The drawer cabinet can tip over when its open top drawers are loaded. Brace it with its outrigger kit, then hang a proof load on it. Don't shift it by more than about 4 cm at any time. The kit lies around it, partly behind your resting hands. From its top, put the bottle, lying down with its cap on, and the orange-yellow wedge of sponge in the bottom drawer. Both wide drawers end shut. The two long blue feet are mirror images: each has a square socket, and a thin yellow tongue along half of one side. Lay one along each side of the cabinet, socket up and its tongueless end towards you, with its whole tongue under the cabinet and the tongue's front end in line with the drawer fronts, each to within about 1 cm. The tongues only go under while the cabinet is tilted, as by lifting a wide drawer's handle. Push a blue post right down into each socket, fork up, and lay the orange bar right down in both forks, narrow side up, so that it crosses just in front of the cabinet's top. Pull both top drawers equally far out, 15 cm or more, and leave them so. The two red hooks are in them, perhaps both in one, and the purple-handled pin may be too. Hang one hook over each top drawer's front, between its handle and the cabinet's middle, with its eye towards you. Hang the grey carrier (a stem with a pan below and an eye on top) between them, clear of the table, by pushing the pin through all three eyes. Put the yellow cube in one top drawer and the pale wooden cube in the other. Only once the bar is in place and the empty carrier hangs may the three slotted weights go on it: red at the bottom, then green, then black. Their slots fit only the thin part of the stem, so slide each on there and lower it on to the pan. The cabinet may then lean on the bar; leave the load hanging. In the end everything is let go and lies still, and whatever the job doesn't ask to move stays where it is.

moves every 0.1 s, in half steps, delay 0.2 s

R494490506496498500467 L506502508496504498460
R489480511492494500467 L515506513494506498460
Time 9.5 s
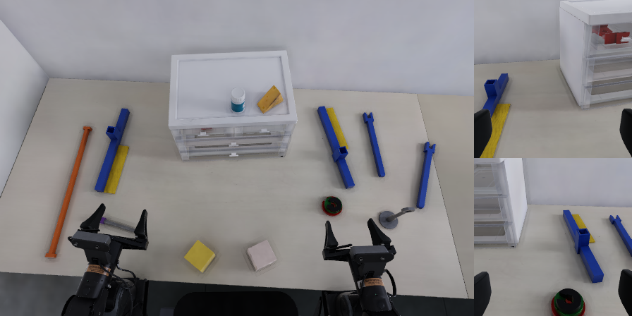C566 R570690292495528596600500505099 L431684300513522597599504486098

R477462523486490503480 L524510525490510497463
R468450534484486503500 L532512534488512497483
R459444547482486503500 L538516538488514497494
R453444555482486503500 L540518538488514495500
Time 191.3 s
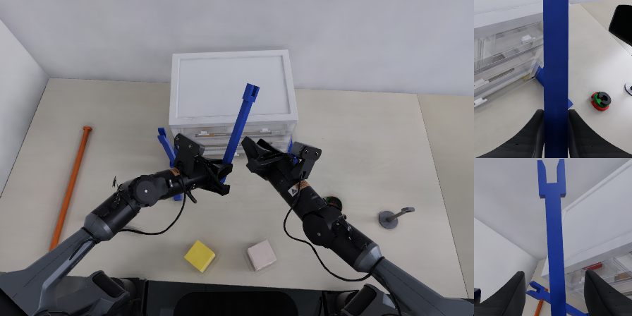C566 R508652328444519580561575525044 L495667322570553548569466436016

R504504492451498517500 L479548517534502530490
R505506490451500517500 L477550517536502532490
R507512488451504513500 L477548517536504534490
R509516485450506507500 L477546515534502534490
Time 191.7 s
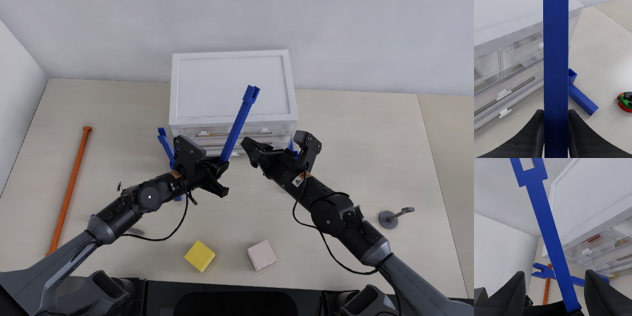C566 R508652326439534572553584506044 L492672326563552558572488432016

R507524486450510505500 L475544514532502534490
R509534487448512503500 L475542512532502534490
R511542489450516503500 L473540510532504536490
R511546487450518503500 L472538508532504538490
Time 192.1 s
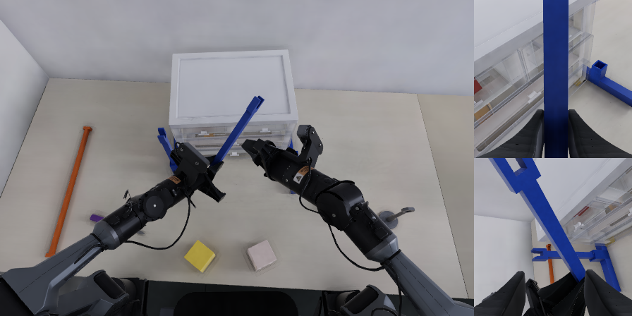C566 R508653323439548563549585482044 L488677328555550567571515431016

R510546495458520501500 L474536506532506538490
R510542501466518500500 L474532504532506538490
R508532506480514499500 L482526501520502525490
R506522504488510499500 L484522501520504525490
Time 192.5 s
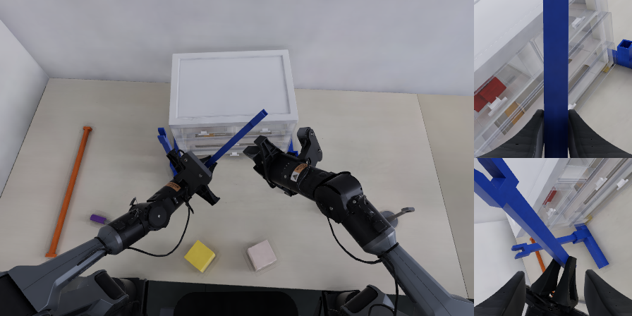C566 R509658321443561555544579458044 L483681330547546575564541435016

R504516506492506498500 L484520499520504525490
R504516506492504496500 L486520497517504523490
R504514504494504496500 L486518497522506527490
R504510504 L486516497524506529490
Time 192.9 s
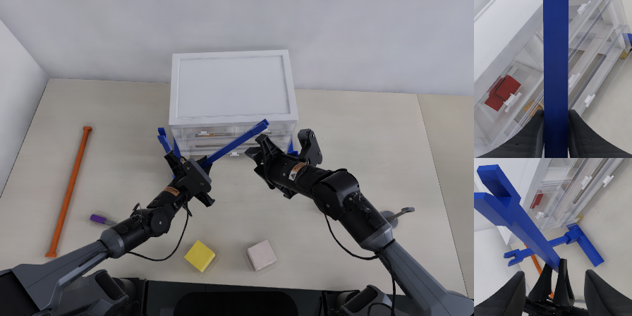C566 R509660321445564554543577453044 L481683330542542580557556440016

R504510504 L490516497519506523490
R504508504 L492514494515504519490
R504508504 L494512494515504517490
R504508504 L496512494511504515490
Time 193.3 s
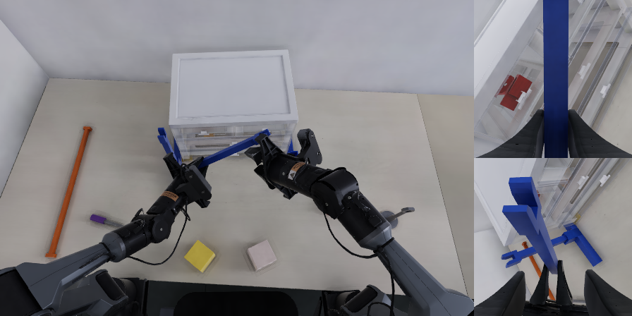C566 R509660321445564554542576451044 L478683330539538584549569446016

R504508504 L496514494507504512490
R504508504 L498514494502504508490
R504508504 L500514494502504506490
R504508504 L500512496
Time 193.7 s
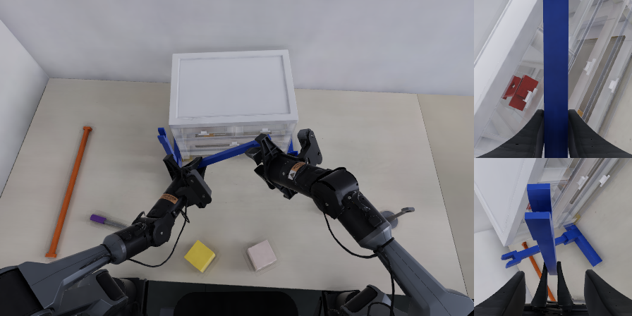C566 R510660321445564554542576451044 L478683330538535586544574450016

R504508504 L500512496
R502508504 L500512496
R502506502 L500514496
R500504502 L500514496
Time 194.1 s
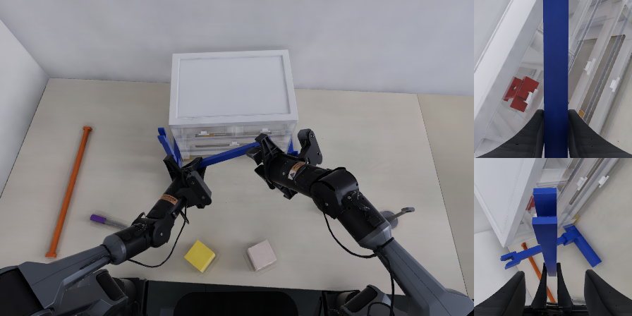C566 R510661321446565554542576451044 L478683330539534586543576451016

L500514496
L500514496
L500514496
L500514496
L500512496
L500506498
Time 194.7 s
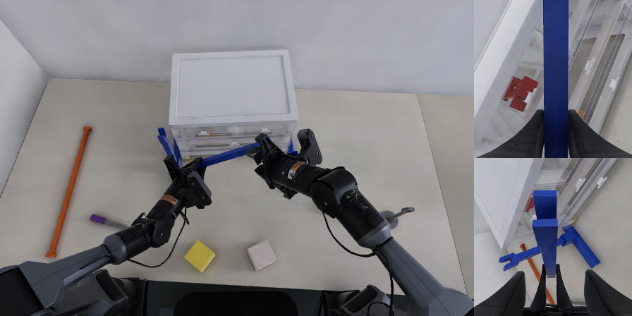C566 R510661321446565553543576450044 L477684330539535585542576450016

hold
hold
hold
R489514513
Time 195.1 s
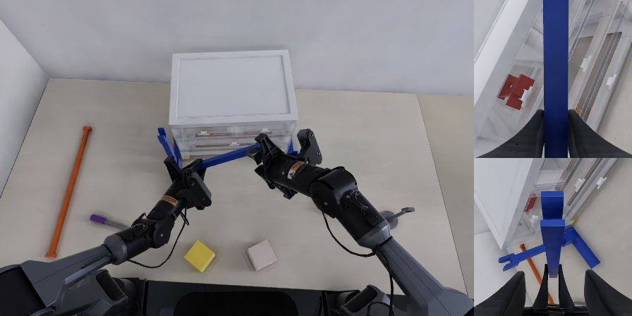C566 R510661321446565553543576450044 L477685329539535585542576450016

R477526523
R466536534504500500500
R460538538
R462536540
R464536538504502500500
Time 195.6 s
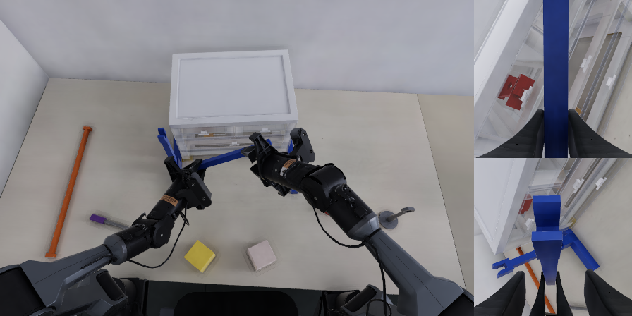C566 R506667326447566553543575450044 L477685329539535585542576450016

R472524530
R479510519
R489498511
R492494506
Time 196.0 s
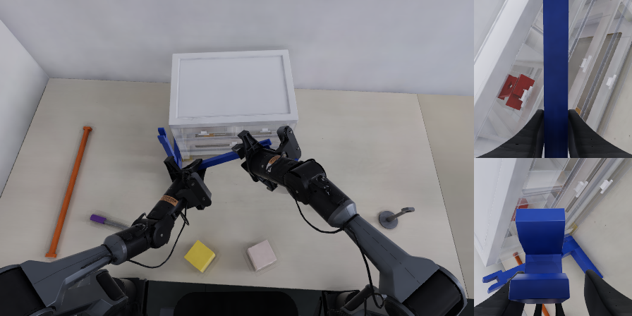C566 R502674330449567553544574449044 L477685329539535585542576450016

R494492504504500502460
R494492504504500502460
R496492502504500502470
R498496500502498502485
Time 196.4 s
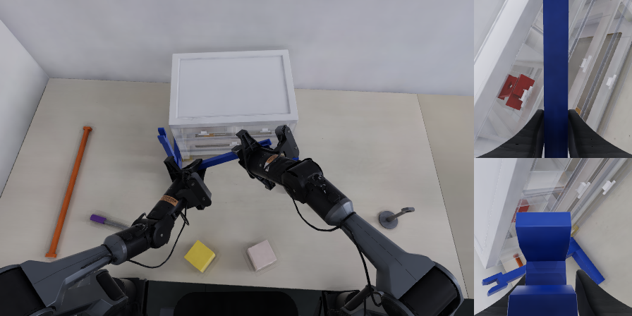C566 R501673331448566554543575450016 L478685329539535585541576450016

R498496500502498502485
R498496500502498500485
R496496500
R496496500
R496496500
R498496500
R498496500 L500500500500498500524
R498496500 L500500500500500500524
R498496500 L500500500500500500519
R498494500
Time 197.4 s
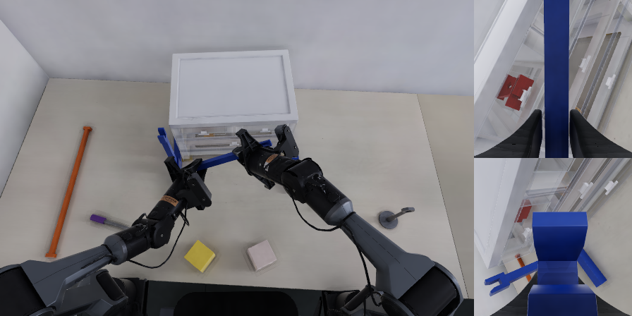C566 R501674331448566554544575450016 L477685330538535585542576450036

R498494500
R498494500
R498494500
R498494500
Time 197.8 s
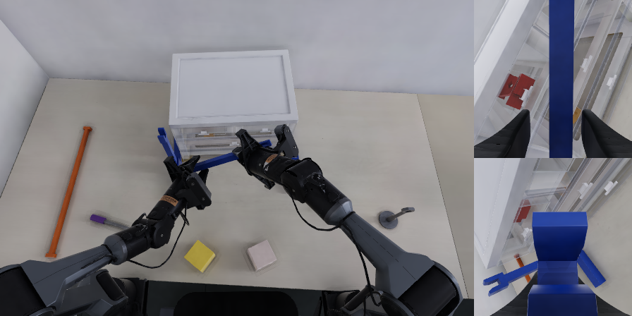C566 R501674331448566554544575450016 L477685330538535585543575450038

R498494500
R498494500 L495496486
R498494500 L490492475
R498494500 L486488465
R498494500 L483492459
R508494506504498496490 L488498465
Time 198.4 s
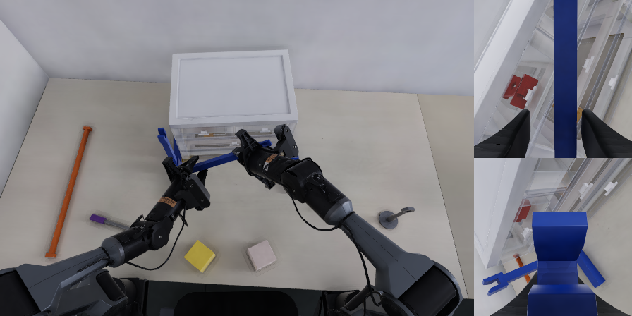C566 R501674331448566554545575451016 L476683327538534586543576451038

R519496509507494490490 L492502472
R535498516511490477490 L497504480
R550498525512488469490 L497504484
R562498530516486461490 L511506491490504501506
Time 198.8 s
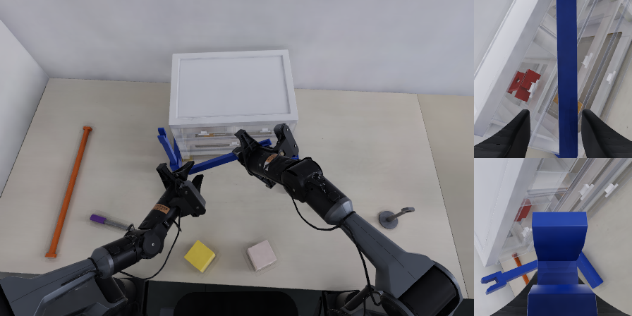C566 R502674332450567554549574454016 L474681324538534586543576451038

R566500534517484457490 L524508499484506497506
R570502534517482455490 L547506509473510492500
R570504534515482455490 L561506520467512486500
R570502534515482455490 L570504526461516484500
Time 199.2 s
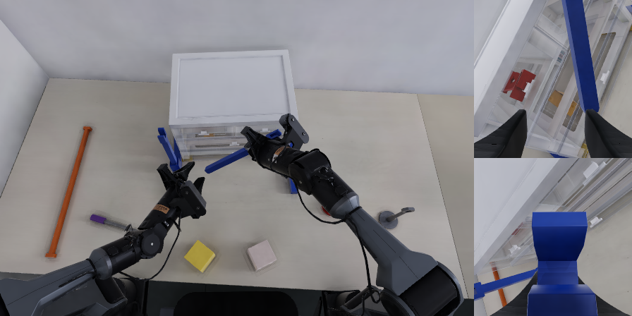C566 R512673336459572556568565466016 L477681324540538583543572446043

R570502534515482455490 L574502528457518481500
R570502534517482455490 L574496528457520479500
R570502534517482455490 L572492526457522479500
R570502534517484453490 L566486524457524479500
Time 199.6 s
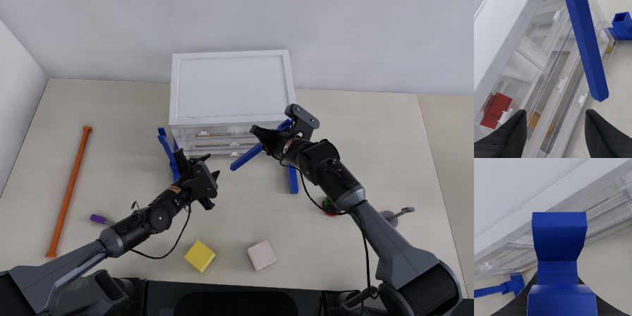C566 R522674341470576558584549479016 L488681329550550571544556429043

R572500534517484453490 L562480524459524478500
R572500534517484453490 L553472523458526476500
R572498534517482455490 L547468521460528476500
R568498534515484457490 L535464518463530478500
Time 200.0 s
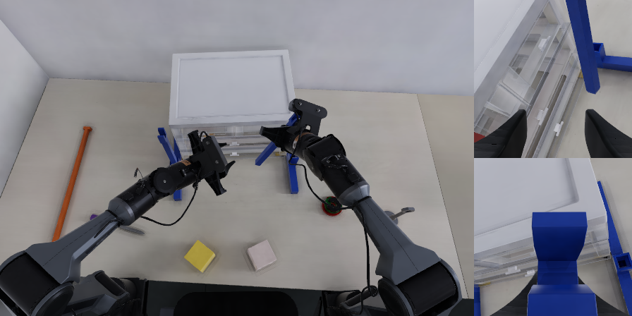C566 R532674346483576563596528492016 L497677335564557552540534415043

R562500530514484461490 L527462512467528478500
R548502523512488469490 L518468505475522482500
R535512518509492479490 L512474499479520485500
R525518515507494486490 L508478500483516489500
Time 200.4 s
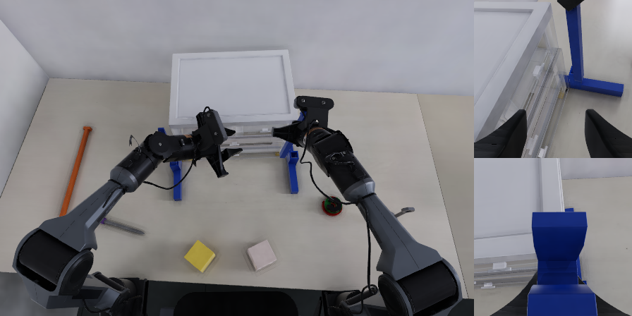C566 R542673351492574567600508502016 L500672340575556534531515406043

R521522511505496488490 L506478498485516489500
R519520509503498490490 L504480498487512491500
R514520507504498494490 L504484496490510493500
R510520505 L504486496492508493500
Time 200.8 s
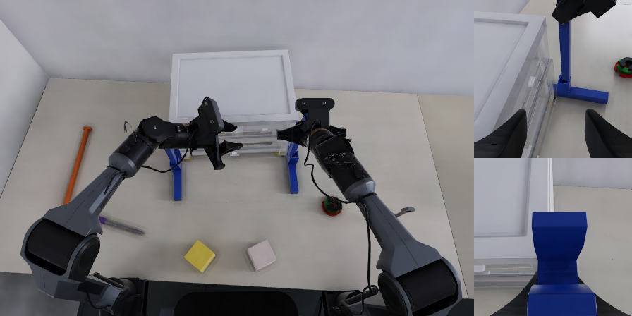C566 R544676352495573568600501506016 L501669341580555525526508404043

R508520504 L504488496494508494500
R506514504 L504490496494508494500
R506508504 L504488496494508494500
R506504504 L504490494494506494500
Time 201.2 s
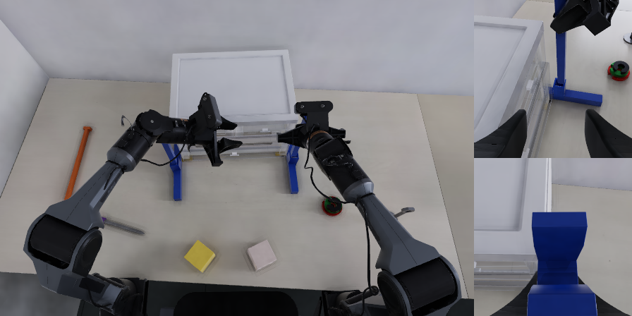C566 R545679352495572569600500507016 L501668342581554522523505403043

R506502504 L504492494496504494500
R506502504 L504494494496504496500
R506502502 L504494494
R506502502 L504496494
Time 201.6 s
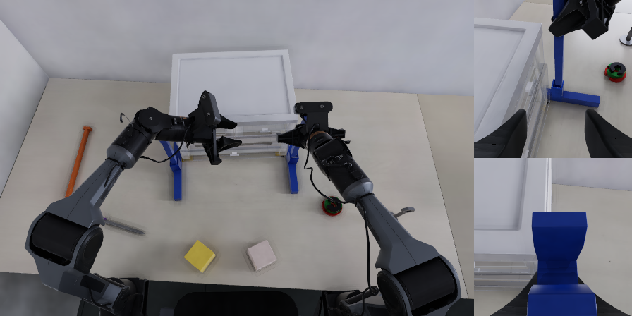C566 R545679353495572569600500507016 L501667342582554521522504403043

R506502502 L504496494
R506502502 L504496494
R506502502 L504496494
R506502502 L504494494
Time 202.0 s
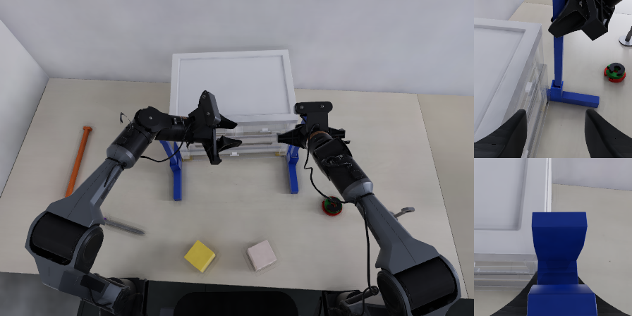C566 R545679353495572569600500507016 L501667342582554520522503402043

R504502502 L504496494
L502496496
hold
hold
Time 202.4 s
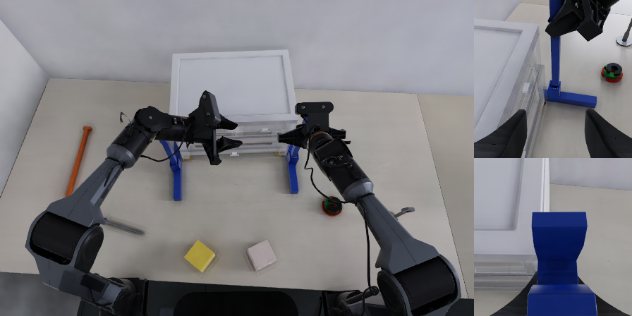C566 R546679353496572569600500506016 L501667341582554519521503402043

hold
hold
R502502500
R504506500502502500490
R504508500
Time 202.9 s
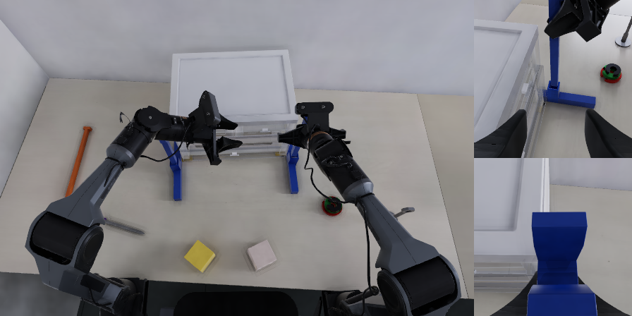C566 R546679353496572569600500506016 L501667341583553518520502402043

R502506500
hold
hold
hold
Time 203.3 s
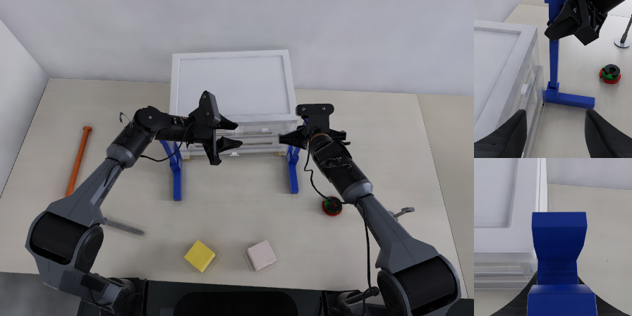C566 R546680353497571570600500505016 L501667341583553518520502402043

hold
R498506498
R498510498
R498516500
R496516500502500500490
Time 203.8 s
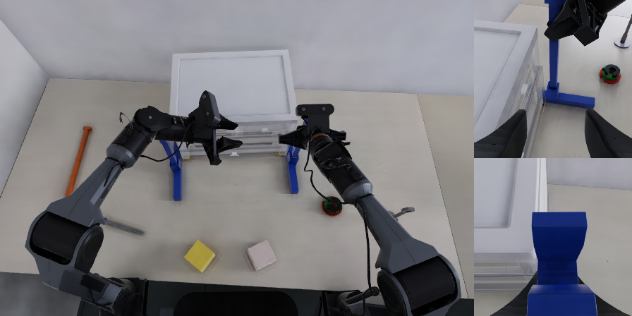C566 R546681353497571570600500505016 L501667341583553518520502402043

R496518500
R496518500
R496520500
R496520500
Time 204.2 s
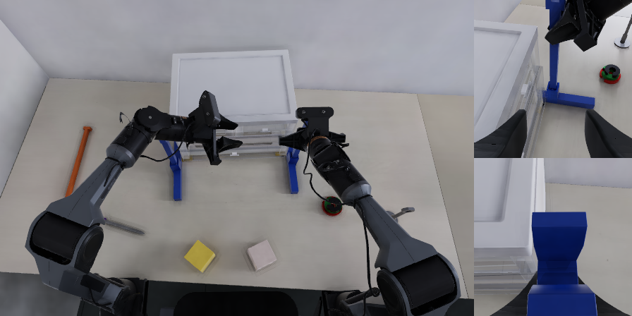C566 R547683353497570571600500504016 L501667341583553518520502402043

R496522498
R496522498
R496516500
R496516500
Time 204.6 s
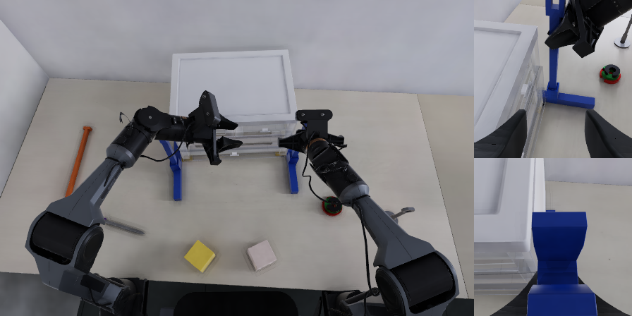C566 R547686353497570571600500504016 L501667341583553518520502402043

R496518500
R496520498
R496522498
R496522500
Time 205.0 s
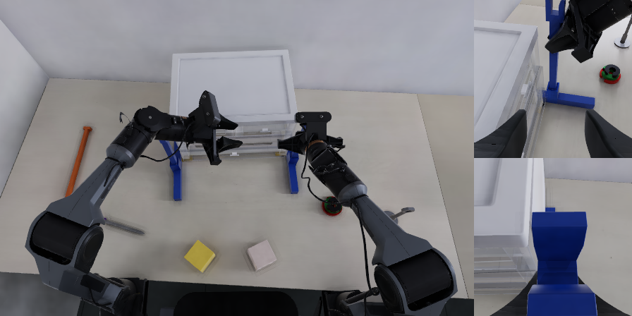C566 R547689353497570571600500504016 L501667341583553518520502402043

R496516500
R496516498
R498516498
R496520498
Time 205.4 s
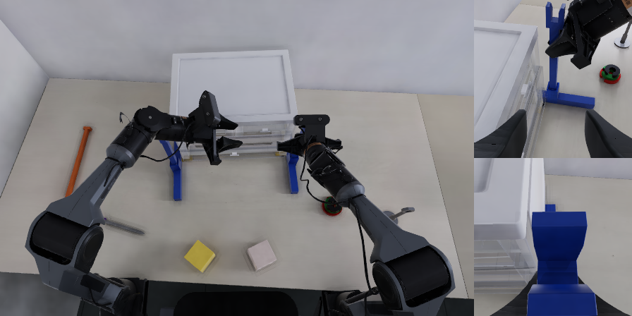C566 R547691353497570571600500504016 L501667341583553518520502402043

R496522500
R500500500
R500500500500500500490
hold
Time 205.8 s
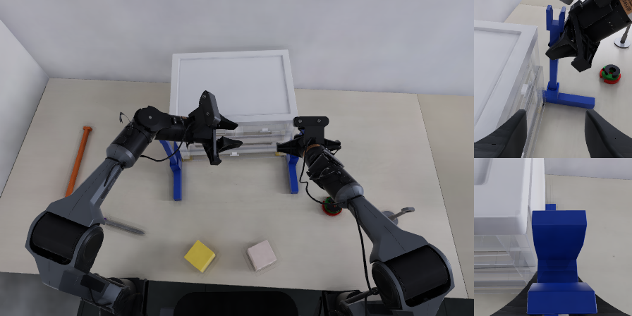C566 R547692353497570572600499505016 L501667341583553518520502402043

hold
hold
R500506500
R500512500
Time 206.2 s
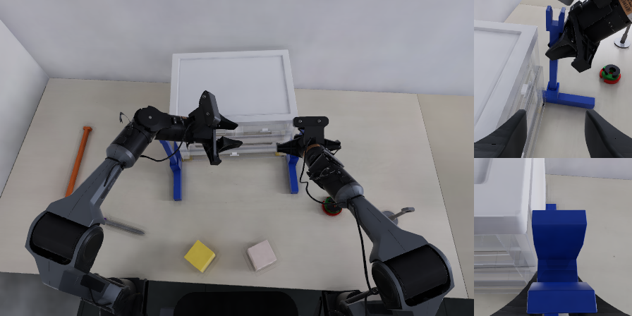C566 R547692353497570572600500505016 L501667341583553518520502402043

R500518500
R498518500
R498524498
R498528498
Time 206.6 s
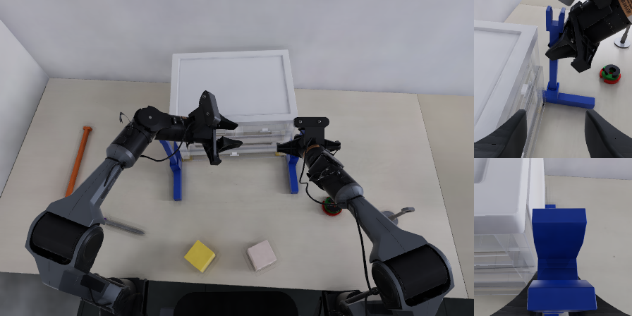C566 R547693353497569572600500504016 L501667341583553518520502402043

R498528498
R500520498
R500516498
R500516496
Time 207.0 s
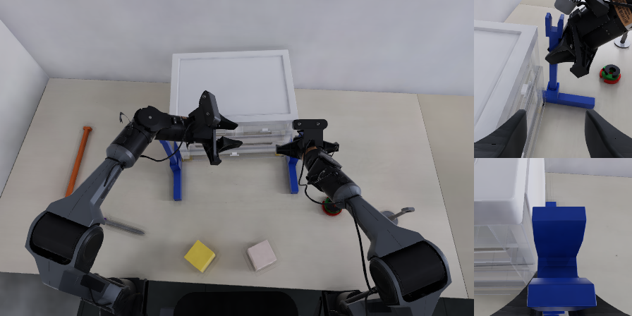C566 R547695353497569573600500504016 L501667341583553518520502402043

R500518496
R500520496
R500518496
R500518496
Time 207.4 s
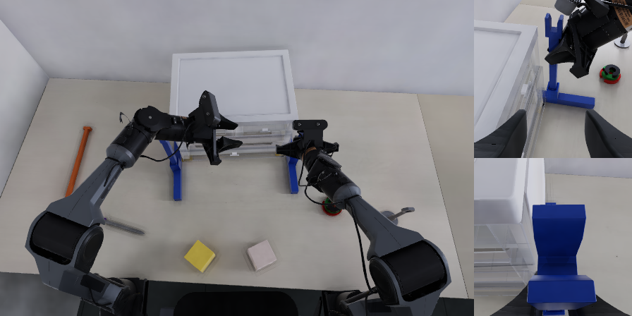C566 R547695353497568573600500504016 L501667341583553518520502402043

R500518496
R500518496
R500518496
R500518496
R500518496
R500518496
R500518496
R500518496
R500518496
R500518496
R500518496
R500518496
R500518496
R500508498 L488504497500492500511
R500500500500502500490 L475508491498484500511
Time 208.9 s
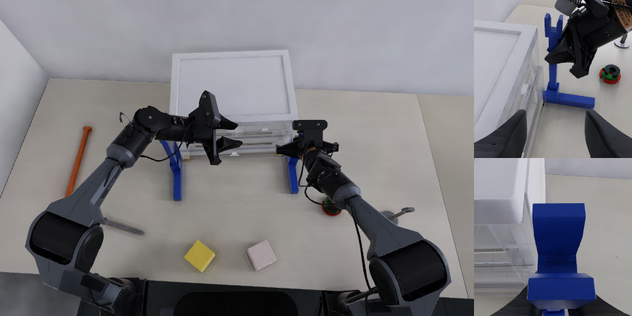C566 R547695354497568573600500504016 L501667341583553518520502402043

R500500500500500500533 L455514483496470500506
R500502498500502502533 L441518480494460500500
R502502498500502500526 L431520478494454498500
R502498500500502500506 L426522476494452498500
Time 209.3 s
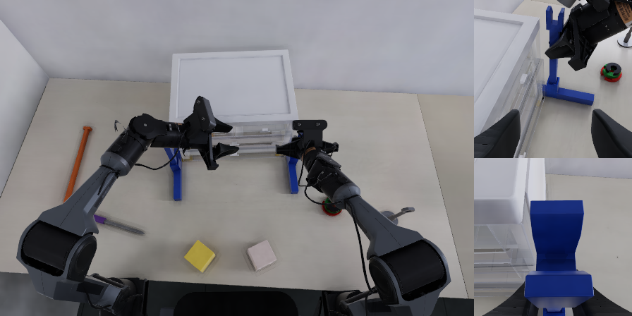C566 R546696354497568573600500504042 L496669338580554526531499405054

R501478482 L426528476494450498500
R502462464 L426534476494450498500
R505444444 L433546486494452500500
R506432434 L439554492494454500500
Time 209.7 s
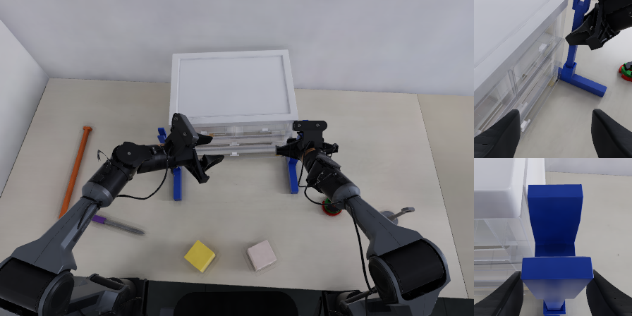C566 R547695352497569573600500504048 L485672333572554543554495416054

R507442443 L454544499494464502500
R497464456496496504500 L458550499492464504500
R488482463494490508500 L458558497492462504500
R476500473493484514500 L452572495488456507500
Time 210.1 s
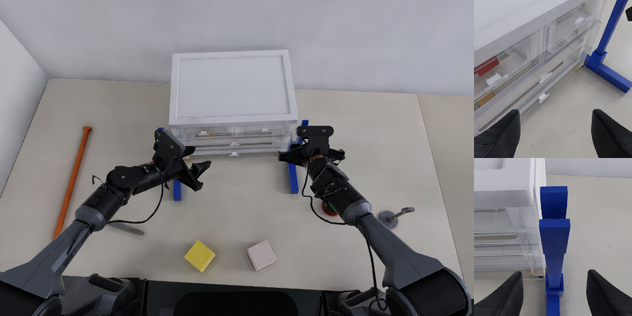C566 R547687344496568573600501504048 L477680332561557555571492430054

R469510482495480518500 L448576495489454509500
R463516492501480518500 L446574497489454511500
R460520496503482518500 L446576497487454513500
R450532503509482511500 L450576497487458513500
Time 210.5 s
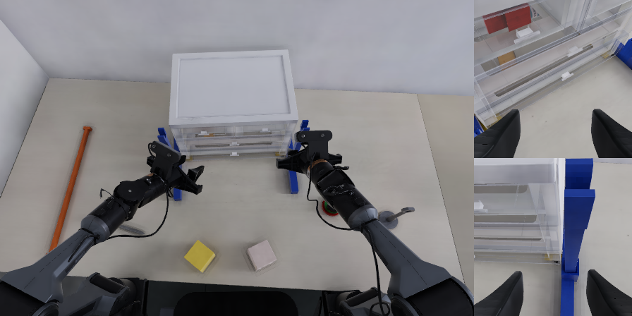C566 R541690340483571569599510514048 L469691332545562564586491450054

R442544508511482509500 L454576495487460513500
R446540509512484507500 L462564494491468511500
R441538512514484505500 L465558492491470511500
R437540516514486505500 L469556492493474510500
